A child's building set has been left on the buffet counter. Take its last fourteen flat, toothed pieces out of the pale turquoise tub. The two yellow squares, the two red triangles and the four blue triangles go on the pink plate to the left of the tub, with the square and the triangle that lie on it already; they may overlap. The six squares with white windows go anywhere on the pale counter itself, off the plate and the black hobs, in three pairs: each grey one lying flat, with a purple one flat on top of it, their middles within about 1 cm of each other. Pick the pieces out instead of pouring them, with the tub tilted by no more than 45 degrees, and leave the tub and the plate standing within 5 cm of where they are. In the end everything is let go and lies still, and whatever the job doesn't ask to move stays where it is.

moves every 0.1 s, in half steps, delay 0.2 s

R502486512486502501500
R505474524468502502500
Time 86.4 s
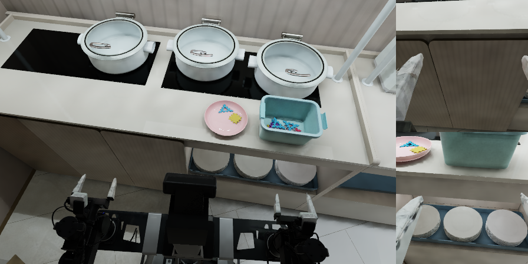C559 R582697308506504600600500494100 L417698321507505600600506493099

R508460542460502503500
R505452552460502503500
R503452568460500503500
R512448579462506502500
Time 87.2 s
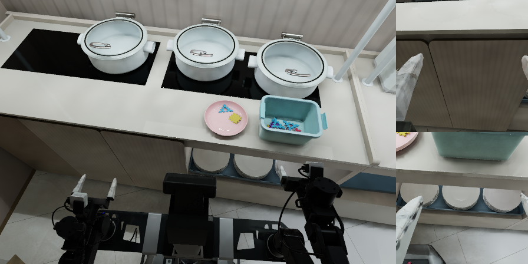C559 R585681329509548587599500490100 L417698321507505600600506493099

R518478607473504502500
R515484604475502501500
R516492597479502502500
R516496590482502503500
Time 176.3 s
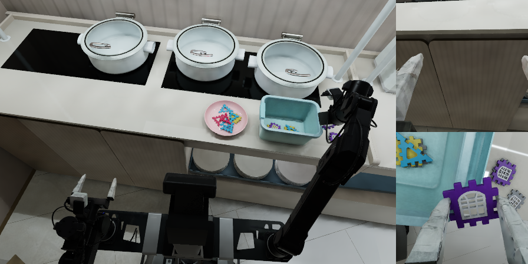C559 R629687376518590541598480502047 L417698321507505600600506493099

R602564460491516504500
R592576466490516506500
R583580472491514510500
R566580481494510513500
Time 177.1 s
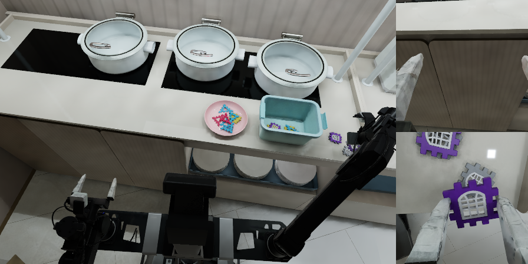C559 R661710365517594530598487486047 L417698321507505600600506493099

R514548503496504506500
R509534501495502504500
R504526500
R504514500499500503514
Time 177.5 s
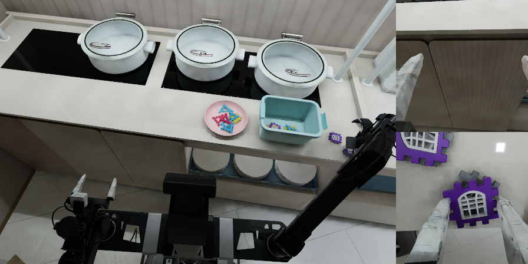C559 R664721366512596527599492485047 L417698321507505600600506493099

R501508497499500503512
R504504499500502500507
R502504499
R501504497
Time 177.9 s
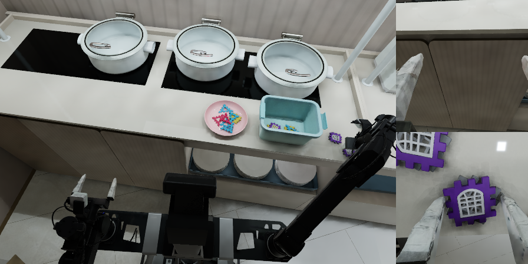C559 R665723366511596526599493485058 L417698321507505600600506493099

hold
hold
R499474496504500499500
R496450495507500495500
R487420494508500488500
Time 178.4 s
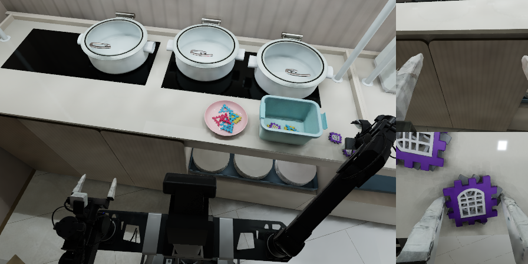C559 R665723366511596526599493485058 L417698321507505600600506493099

R478406493508500486500
R455402500508500488500
R435408510509500490500
R418420521510496492500
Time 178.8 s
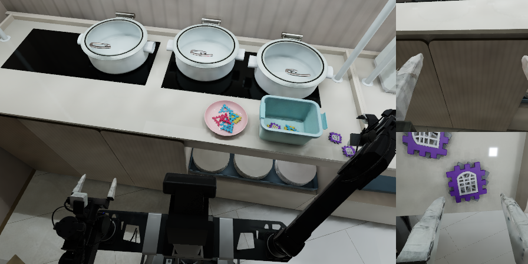C559 R662708364518593531598487483058 L417698321507505600600506493099

R409434525511496496500
R402452530509496501508
R401460532508494503508
R396472536506494504515
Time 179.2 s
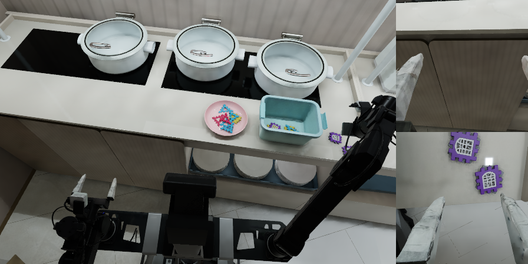C559 R647693368522590537597484482059 L417698321507505600600506493099

R392480536506496504511
R387492535502494506516
R389500535502494506511
R395518534501494508517
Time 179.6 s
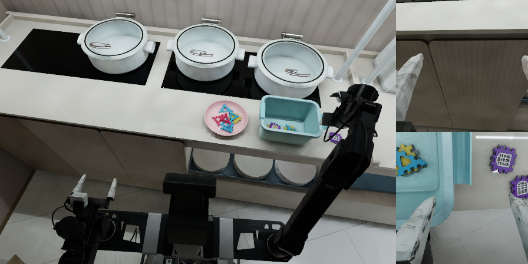C559 R627687375518589542598488482078 L417698321507505600600506493099

R402530534499494509512
R423548528495496508508
R437560525494496507500
R460572520490498506500
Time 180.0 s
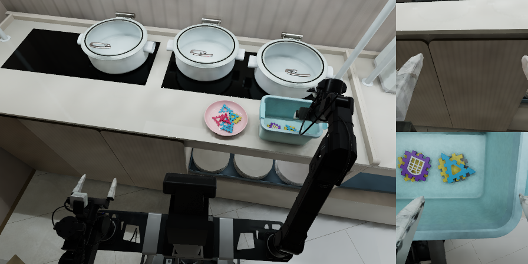C559 R607690382512589543599494484097 L417698321507505600600506493099

R478574515490498506500
R491566514490498506500
R497560510490500506500
R501550508491500505500
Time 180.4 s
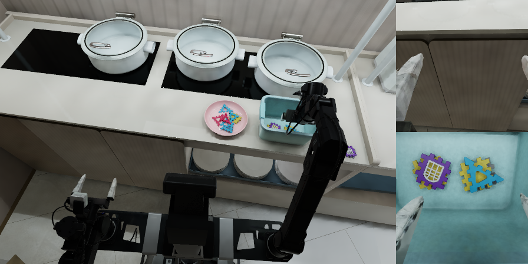C559 R601702386508592539599497485099 L417698321507505600600506493099

R502542506493500503500
R501532504494500502500
R501524502494500502500
R501516502
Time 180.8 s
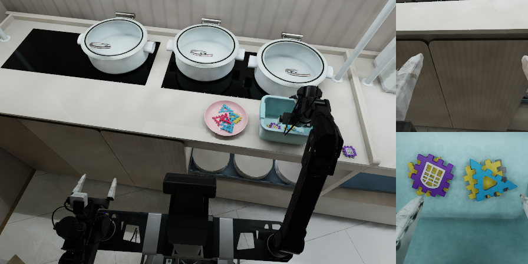C559 R600710387506594535599499486099 L417698321507505600600506493099

R501508502
hold
hold
hold
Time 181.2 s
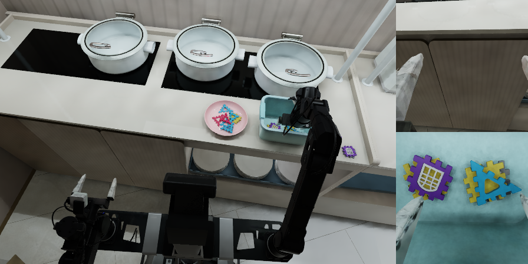C559 R600713388505594533599500486099 L417698321507505600600506493099

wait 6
R501508508500514500469
R502516516499530503469
R503520518497534503482
R499518520497532503500
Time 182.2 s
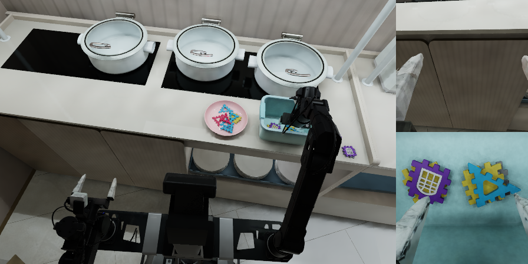C559 R601714389507594533597501478079 L417698321507505600600506493099

R500514517500532500500
R501512514500532500500
R502508510500532500500
R504508509499534498500
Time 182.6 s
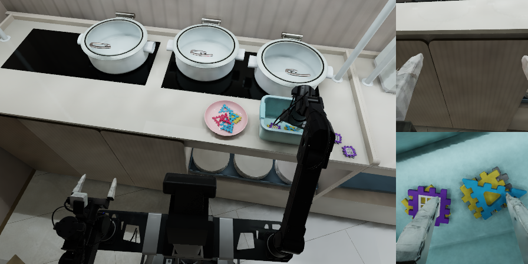C559 R602717392513595529588502453069 L417698321507505600600506493099

R504504505499534498500
R503504503501532497500
R506500500501532497500
R507498495500532496500
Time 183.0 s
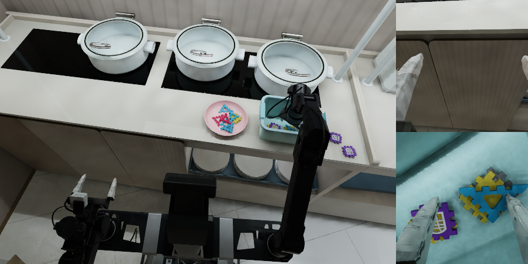C559 R604719393520595524573502432069 L417698321507505600600506493099

R507500491500532496500
R504504488499532498500
R501510487497528503500
R498516488494522507500
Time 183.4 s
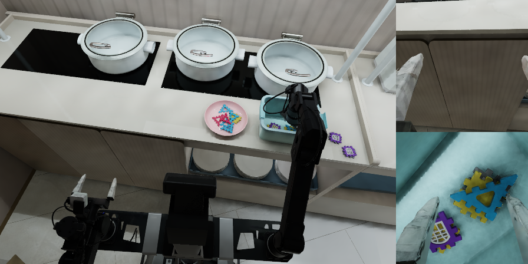C559 R606719391527594518554501416069 L417698321507505600600506493099

R496516491495512508500
R497514497497504508500
R499506498
hold
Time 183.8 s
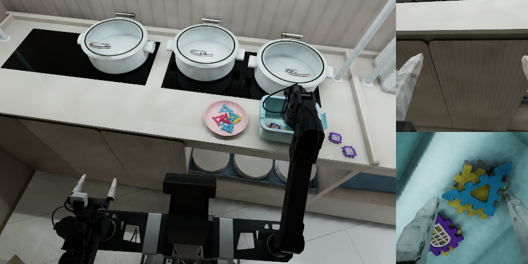C559 R605721389525596512543500410069 L417698321507505600600506493099

hold
hold
R500500500499500503500
R500502500498498505500
R501502502499498503495
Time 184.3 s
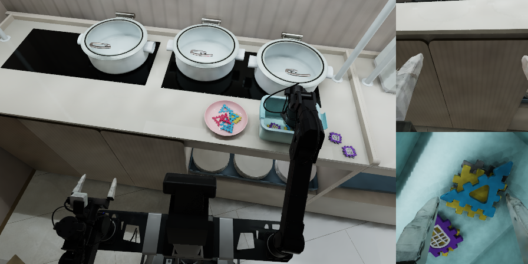C559 R605722389524596511543500410069 L417698321507505600600506493099

R500502500498500501495
R500500500500500500492
R500500500500500500492
R499500498498500501492
